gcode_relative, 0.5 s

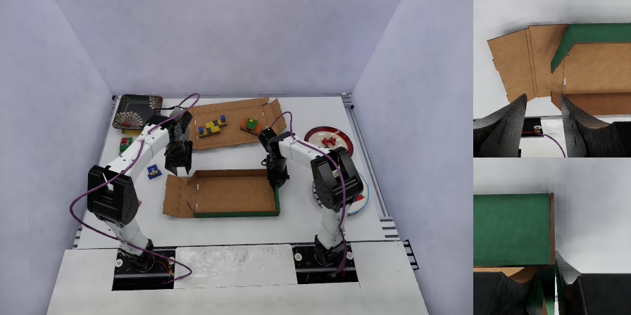R 261 -164 22, -2 -2 -100, 0 -100 2, 8. L 290 184 120, 10 -2 -99, -1 -100 2, 38. Camera -158 4 953, 51 -2 -86, -3 -100 1

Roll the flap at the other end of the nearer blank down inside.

T1 G91 G1 X0.0 Y0.0 Z0.0 A0.0 B0.0 C0.0 S0.0
T2 G91 G1 X-21.0 Y69.2 Z-0.6 A-7.1 B0.0 C0.0 S46.4
